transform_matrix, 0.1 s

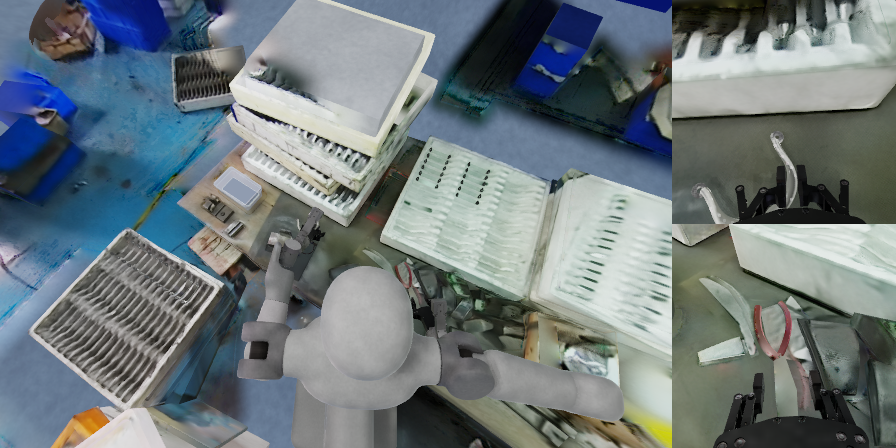R 219 -232 82, 83 20 -51, 23 -97 0, 42. L 499 174 33, 69 -26 -68, -43 -90 -9, 11. Camera -39 59 1312, 40 2 -92, 7 -100 0
right matrix: 0.501 0.228 0.835 0.219 0.115 -0.974 0.197 -0.232 0.858 -0.003 -0.514 0.082; gripper: 0.042
left matrix: 0.586 -0.430 0.687 0.499 -0.354 -0.898 -0.260 0.174 0.729 -0.091 -0.678 0.033; gripper: 0.011

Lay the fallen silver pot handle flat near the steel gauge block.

right gripper: 0.044
left matrix: 0.587 -0.426 0.688 0.500 -0.353 -0.900 -0.256 0.175 0.728 -0.092 -0.679 0.024; gripper: 0.000
